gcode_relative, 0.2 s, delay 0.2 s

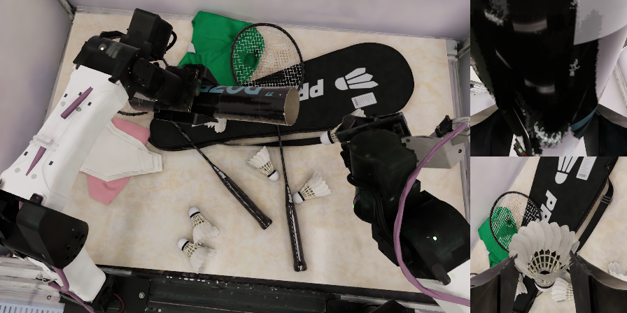R 357 -182 257, 83 -26 -50, -54 -61 -58, 49. L 415 95 187, 16 -48 -86, 97 -8 22, 62. Camera 154 23 771, 25 2 -97, 10 -99 0

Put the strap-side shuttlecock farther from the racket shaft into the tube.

T1 G91 G1 X-2.9 Y7.1 Z12.0 A2.8 B-4.8 C-1.3 S47.1
T2 G91 G1 X0.0 Y0.0 Z0.0 A0.0 B0.0 C0.0 S21.0
